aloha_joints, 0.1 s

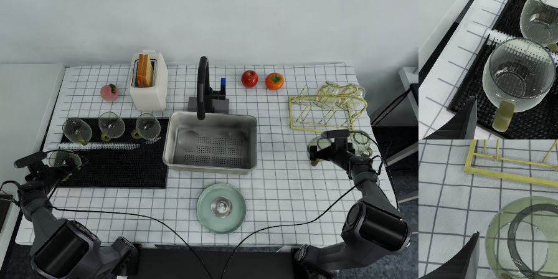R joints -27 97 -49 65 24 -87, 387 -400 76, 63 7 -77, 11 -99 0, 99. L joints 56 83 -47 -50 28 66, 268 550 135, 60 29 -75, 45 -90 1, 100. Camera 9 -1 937, 42 3 -91, 3 -100 -2
[0.972, 1.449, -0.812, -0.872, 0.487, 1.158, 1.00, -0.469, 1.693, -0.862, 1.132, 0.410, -1.512, 0.99]

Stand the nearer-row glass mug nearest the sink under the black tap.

[0.924, 1.551, -0.825, -1.034, 0.388, 1.291, 1.00, -0.473, 1.645, -0.881, 1.022, 0.443, -1.393, 1.00]
